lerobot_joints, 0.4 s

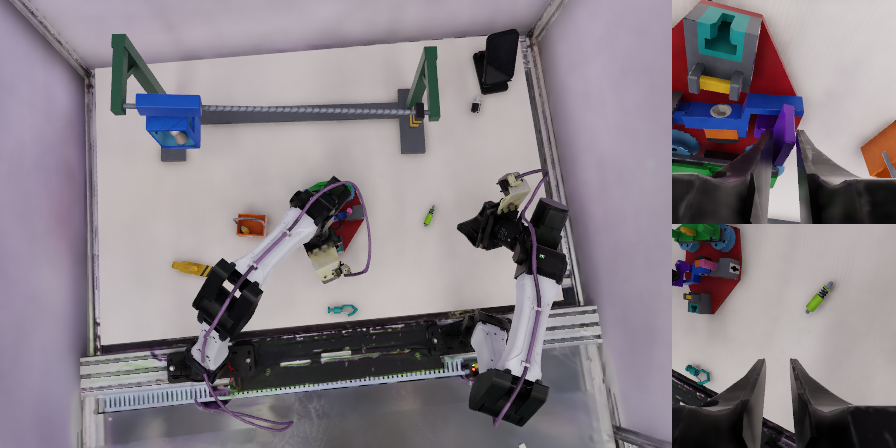R joints -25 60 50 -50 -44 -12, 240 -289 184, 62 49 -61, 18 -85 -49, 20. L joints -44 117 90 -66 6 117, 285 42 56, -13 -3 -99, -32 95 1, 16. Camera 40 21 1391, 19 -3 -98, -10 -99 1
{"right_j1.pos": -25.2, "right_j2.pos": 59.9, "right_j3.pos": 50.3, "right_j4.pos": -49.8, "right_j5.pos": -44.4, "right_j6.pos": -11.6, "right_grip.pos": 23, "left_j1.pos": -44.4, "left_j2.pos": 117.3, "left_j3.pos": 90.1, "left_j4.pos": -66.3, "left_j5.pos": 5.9, "left_j6.pos": 117.0, "left_grip.pos": 19}

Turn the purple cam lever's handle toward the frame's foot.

{"right_j1.pos": -25.2, "right_j2.pos": 59.9, "right_j3.pos": 50.3, "right_j4.pos": -49.8, "right_j5.pos": -44.4, "right_j6.pos": -11.6, "right_grip.pos": 23, "left_j1.pos": -44.6, "left_j2.pos": 116.3, "left_j3.pos": 93.1, "left_j4.pos": -69.8, "left_j5.pos": 6.1, "left_j6.pos": 116.9, "left_grip.pos": 20}
